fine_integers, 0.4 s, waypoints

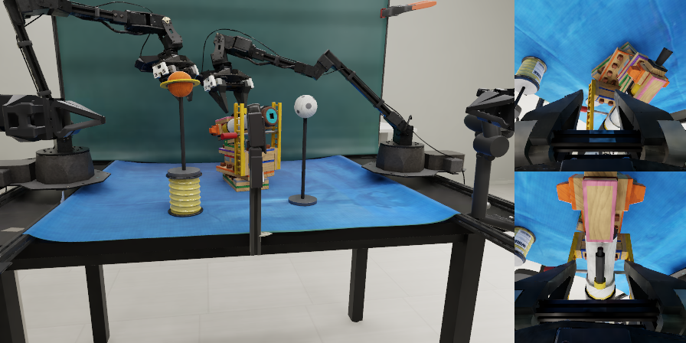R 90 18 219, -31 -16 -94, 54 -84 -3, 55. L 92 163 252, -15 -24 -96, 82 -57 1, 33. Camera -979 107 274, 96 -14 -22, -15 -99 0
9023,1827,21859,29048,8629,-5285,5542,9184,16272,25236,26341,13834,-3727,3321

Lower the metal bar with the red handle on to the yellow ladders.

done
